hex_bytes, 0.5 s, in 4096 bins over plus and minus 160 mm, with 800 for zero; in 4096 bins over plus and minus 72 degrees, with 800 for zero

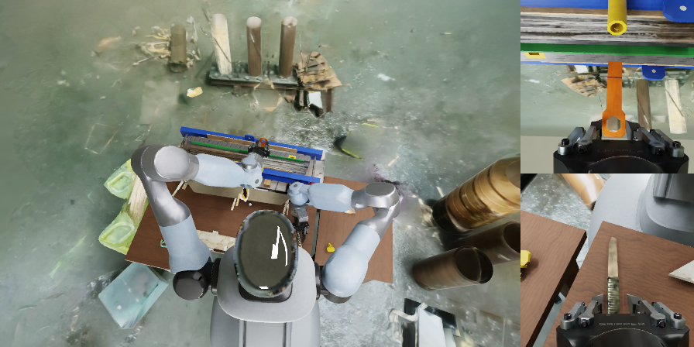R 173 1357 332, 7 86 -50, -99 -1 -15, 33. L -2 1012 693, 18 51 84, -98 0 21, 31. Camera 1794, -1 88 47, 100 2 0

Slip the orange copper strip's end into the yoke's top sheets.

7E280F83A7FA800801ACB800800800800800800FFF
